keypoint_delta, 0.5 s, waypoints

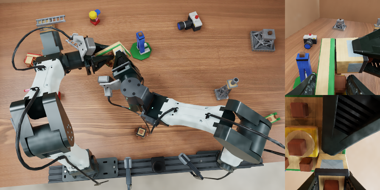R -78 665 348, -32 12 94, -33 -94 1, 31. L -123 679 369, 94 16 32, 32 -2 -95, 27. Camera 883, -1 95 31, 100 1 0

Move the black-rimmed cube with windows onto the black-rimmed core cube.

R492501477481487496492516494 L481503513489516531496511500
